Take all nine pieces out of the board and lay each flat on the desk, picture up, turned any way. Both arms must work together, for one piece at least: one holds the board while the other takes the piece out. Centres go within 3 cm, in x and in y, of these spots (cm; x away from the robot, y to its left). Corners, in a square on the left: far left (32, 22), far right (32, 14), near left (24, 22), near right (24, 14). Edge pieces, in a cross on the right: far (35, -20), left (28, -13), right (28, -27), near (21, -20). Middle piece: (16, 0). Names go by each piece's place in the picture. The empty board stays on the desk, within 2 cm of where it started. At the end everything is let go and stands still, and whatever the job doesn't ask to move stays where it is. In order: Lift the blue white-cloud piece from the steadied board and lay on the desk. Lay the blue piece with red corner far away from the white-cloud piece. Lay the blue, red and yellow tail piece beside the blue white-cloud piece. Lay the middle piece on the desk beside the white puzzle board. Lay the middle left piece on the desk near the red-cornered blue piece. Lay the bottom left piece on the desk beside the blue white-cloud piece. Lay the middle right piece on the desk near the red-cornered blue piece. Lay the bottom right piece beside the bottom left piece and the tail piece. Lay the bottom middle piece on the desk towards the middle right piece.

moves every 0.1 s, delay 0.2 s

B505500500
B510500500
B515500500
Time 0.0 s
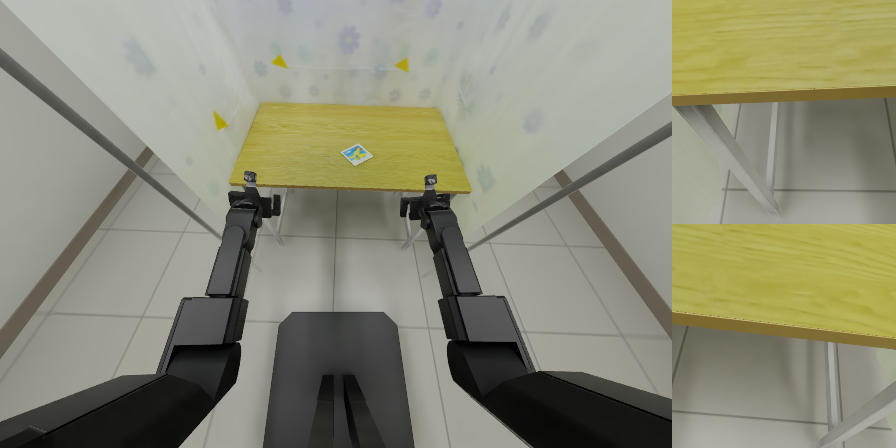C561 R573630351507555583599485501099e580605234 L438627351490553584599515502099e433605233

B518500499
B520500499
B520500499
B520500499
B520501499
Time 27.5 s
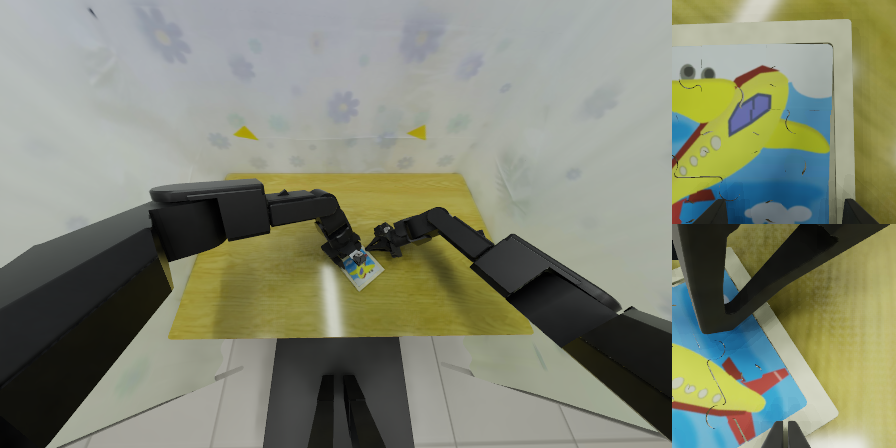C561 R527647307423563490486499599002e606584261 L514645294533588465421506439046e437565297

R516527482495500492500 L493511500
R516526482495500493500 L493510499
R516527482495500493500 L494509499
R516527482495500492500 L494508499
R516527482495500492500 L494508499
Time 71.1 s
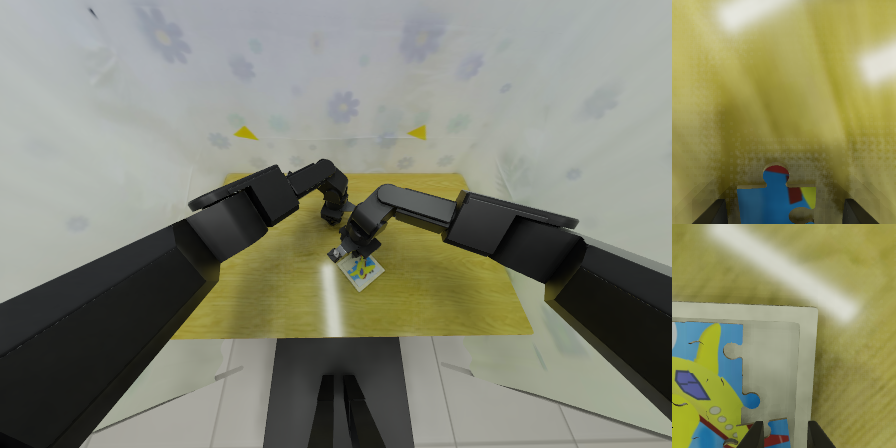C561 R514637299485598488435500576017e590570289 L501647337497600499469498405040e448569297

L474485506501503497500
L466490508502502499500
L467491510502502499500
L468492508502504498500
L468492508502504499500
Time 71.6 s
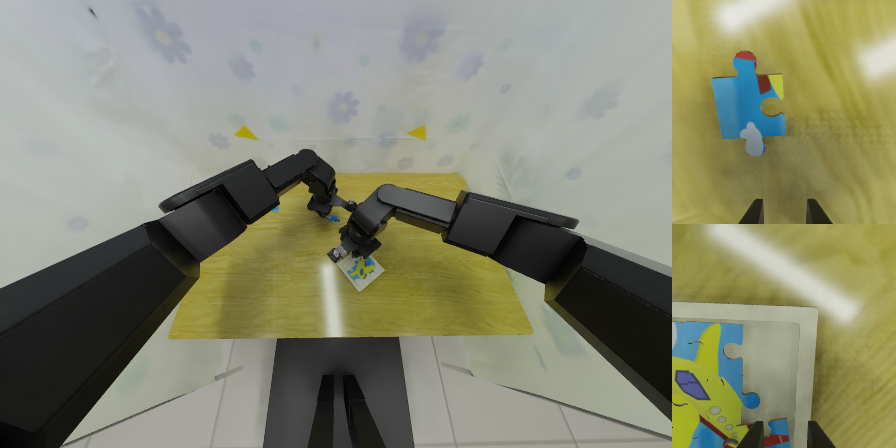C561 R514637299485598488435500576017e590570289 L490641337499600498465498406017e437567296

R499501505500503499529 L466493505501504500500
R498501510500507498529 L466494505502504500500e474480502
R497502520501512497516 L466494505502504500500e475478503
R496504527501516496500 L463493506502505502500
R495504530500518496500 L467494504501504500500
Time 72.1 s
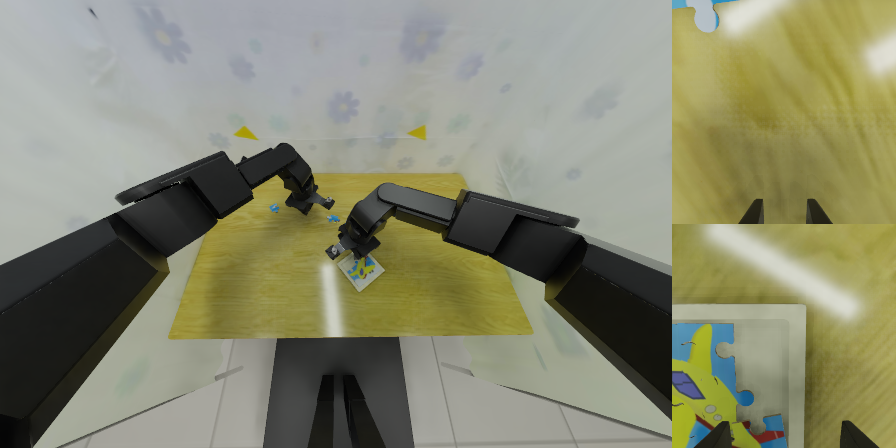C561 R514636302485598489443500582045e590569290 L472640340500600499458499409017e425560296

R490502531500518497500 L469496502501504500500
R491502532501519496500 L467495503501504500500
R492502532501519496500 L467494504501504500500e482477501
R492502530500518497500 L475494503501503500500e486480502
R492502530500518497500 L480495502501503501500
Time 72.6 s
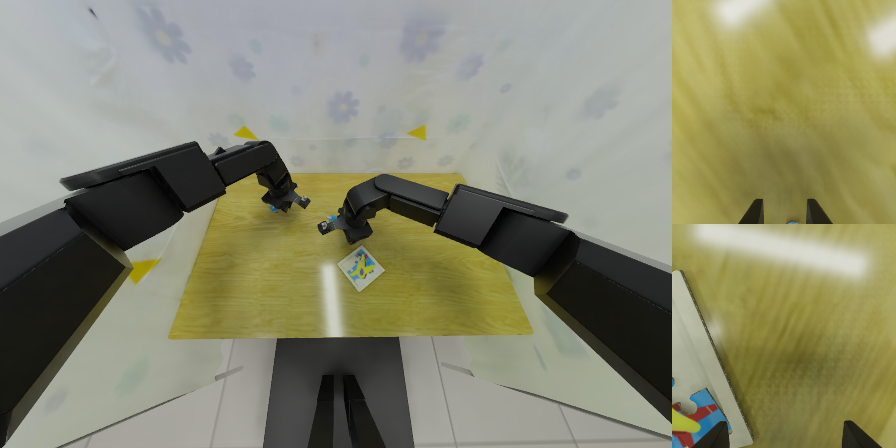C561 R512636314490599494469502595045e586569292 L458639341501600499453500412017e417553296

R492502531501519496500e482495510 L492498500
R492502530500519497500e481493511 L498498498
R494502530501517495500 L501497500
R494504528500518495500 L501497500
R491505526499518497500 L501497500
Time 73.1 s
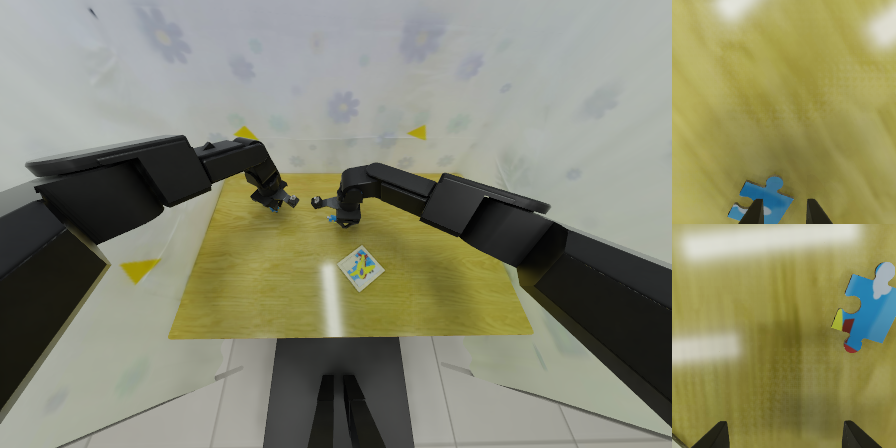C561 R510636330496600500505501600045e578567296 L451638342500600499451499413017e414548297

R492503527500517497500 L500497500
R495501519500512498500e484491509 L501498500e500493503
R495508510500508499500e486494507 Le501493503
R497514506500505497500 L497499501
R495518502499505497500 L500502499
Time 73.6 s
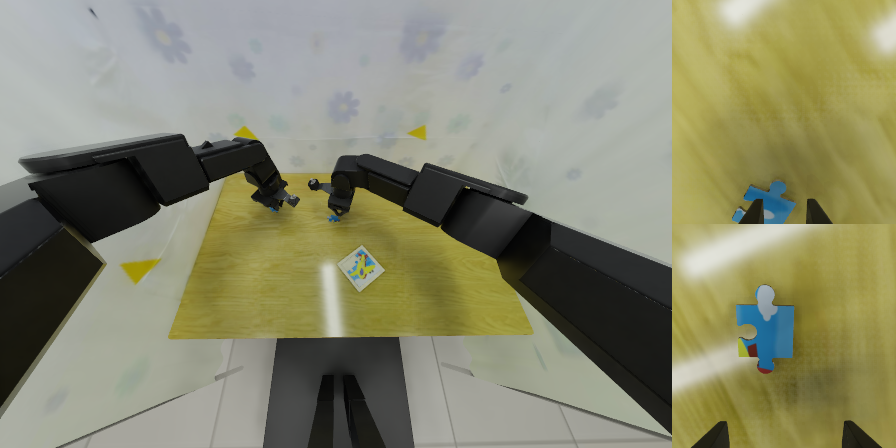C561 R506636340498600501529500596045e570565299 L451637342500600500451501413017e414547297

R495513500499503498500 L501502499
R497513497
R498514495
R497514494 L501502498
R495514492e492502500
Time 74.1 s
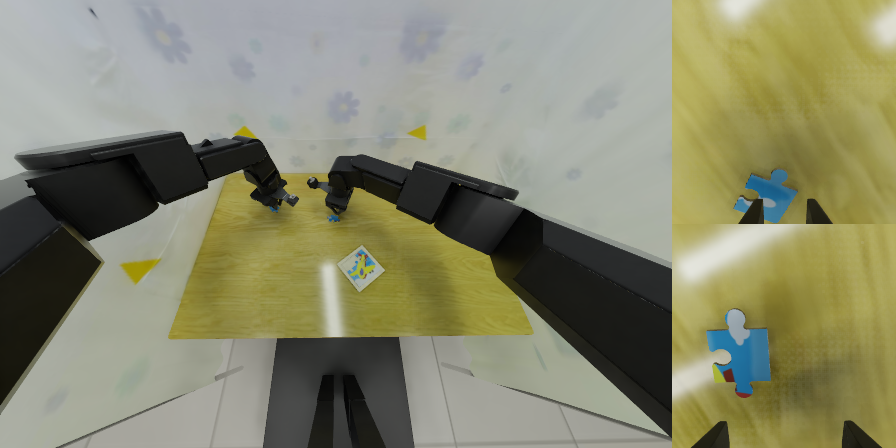C561 R505639342499600501533499594045e567564300 L451637342500600500451501413017e414546297

R496514492e492501501
R498512494
R496509496
R496508496
R496507497
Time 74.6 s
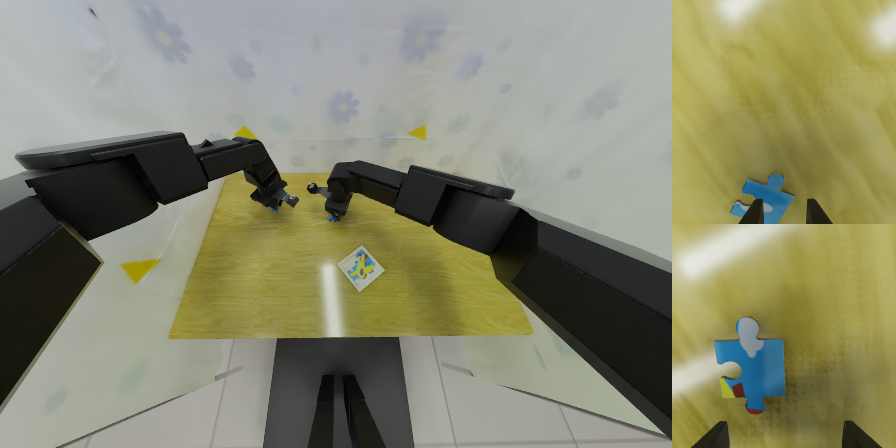C561 R505643340500600501532499595045e565565300 L451638342500600500451500413017e414546297

R497506497
R498505497
R498505497
R497505498
R498505497
R499504497
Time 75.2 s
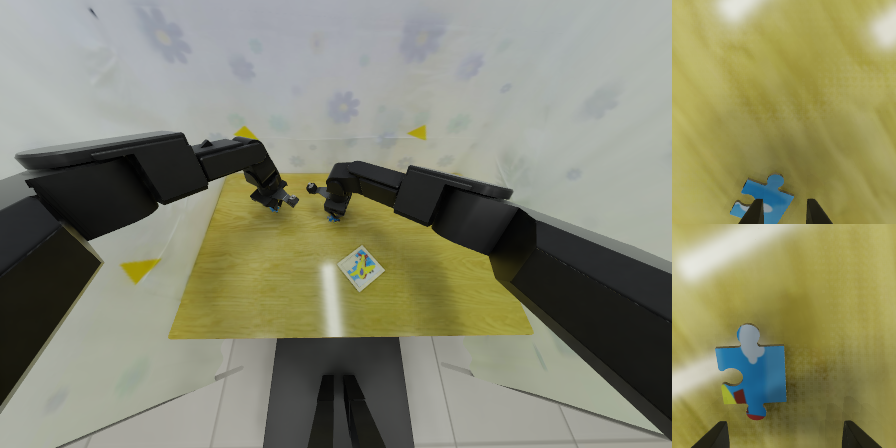C561 R504643340500600501533499594045e565565300 L451638342500600500451500413017e414546297

R501504498
R501503499
R501502500
hold
hold
